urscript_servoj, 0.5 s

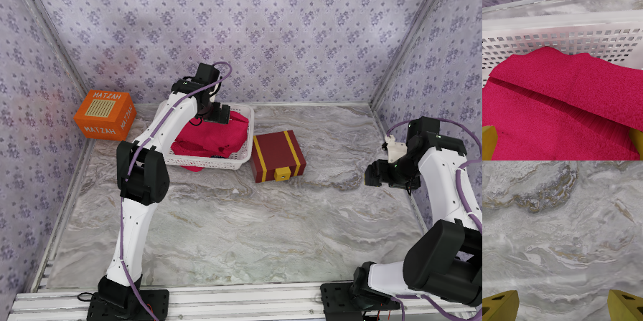R joints -20 79 68 -65 -4 -13, 265 -392 170, 25 -3 -97, -14 -99 0, 60. L joints -24 137 135 -57 -7 -10, 549 104 152, 51 -7 -86, -17 -99 -1, 90. Camera -122 35 848, 57 -4 -82, -4 -100 2
servoj([-0.3552, 1.3726, 1.1927, -1.1430, -0.0667, -0.2251]) # right
rq_move(91) # right
servoj([-0.4115, 2.3998, 2.3579, -0.9932, -0.1138, -0.1790]) # left
rq_move(8) # left

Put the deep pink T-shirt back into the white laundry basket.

rq_move(92) # right
servoj([-0.4209, 2.4099, 2.2629, -0.9356, -0.0787, -0.1689]) # left
